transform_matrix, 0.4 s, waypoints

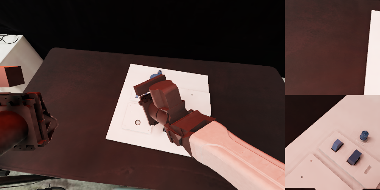R 444 11 47, 63 37 -68, 51 -86 0, 10. L 335 254 213, 74 3 -67, 3 -100 -1, 23. Camera 225 38 528, 53 0 -85, 1 -100 1
right matrix: 0.591 0.506 0.628 0.444 0.343 -0.863 0.372 0.011 0.730 -0.004 -0.683 0.047; gripper: 0.010
left matrix: 0.673 0.028 0.739 0.335 0.014 -1.000 0.025 0.254 0.740 -0.006 -0.673 0.213; gripper: 0.023

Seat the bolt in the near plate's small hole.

right matrix: 0.593 0.507 0.625 0.444 0.347 -0.862 0.371 0.016 0.727 -0.003 -0.687 0.042; gripper: 0.000
left matrix: 0.664 0.031 0.747 0.335 0.015 -1.000 0.028 0.254 0.747 -0.007 -0.665 0.213
